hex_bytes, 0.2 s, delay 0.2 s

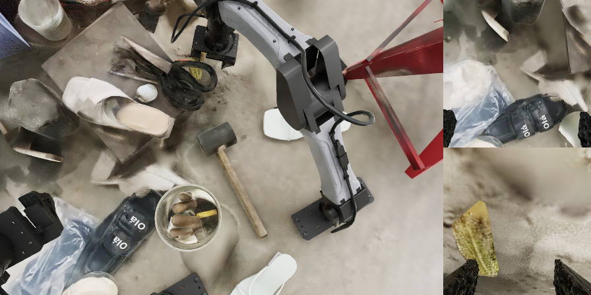R -26 742 352, -17 98 -11, 98 15 -15, 60. L -299 465 -22, -22 88 42, 88 -1 48, 94. Camera 782, 0 99 17, 100 0 0

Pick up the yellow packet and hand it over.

81D7C67E48408178145C2800800800800800800000
